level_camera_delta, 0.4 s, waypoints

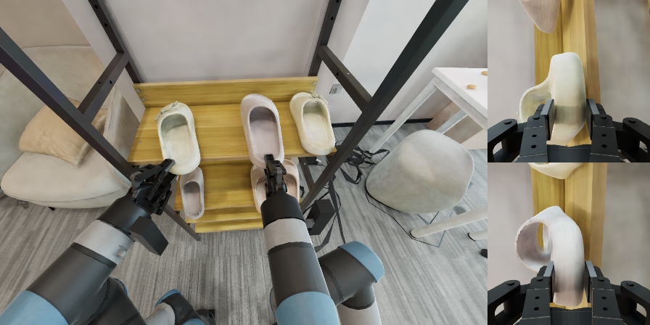R 60 353 238, -8 17 98, 1 99 -17, 25. L -177 353 223, 32 18 93, -2 98 -19, 29. Camera 1246, 0 82 57, 100 0 0

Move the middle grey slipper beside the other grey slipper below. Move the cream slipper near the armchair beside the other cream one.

R489527431531497503475 L500500500500500500471
